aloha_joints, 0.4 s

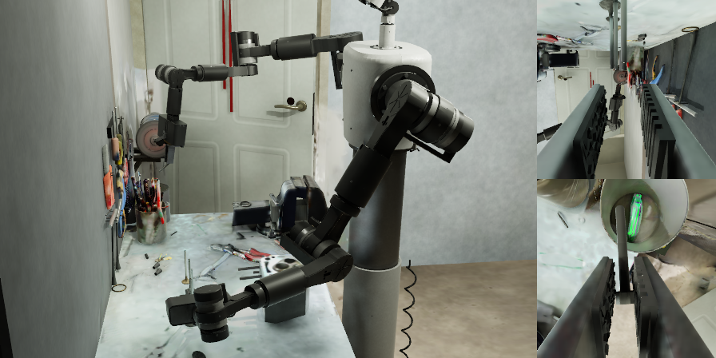R joints -11 62 15 -65 75 87 9, 642 -328 222, 14 4 -99, 44 -90 2, 11. L joints -121 -83 57 -60 -64 111 -85, 561 416 120, 17 -96 -24, 98 17 0, 20. Camera 521 1776 909, -10 -93 -34, -99 10 0
[-2.112, -1.454, 1.000, -1.054, -1.120, 1.937, -1.483, 0.25, -0.187, 1.083, 0.261, -1.130, 1.307, 1.514, 0.150, 0.13]

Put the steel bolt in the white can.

[-2.107, -1.456, 0.996, -1.053, -1.121, 1.936, -1.485, 0.25, -0.298, 1.269, 0.615, -0.767, 0.986, 1.651, 0.007, 0.00]
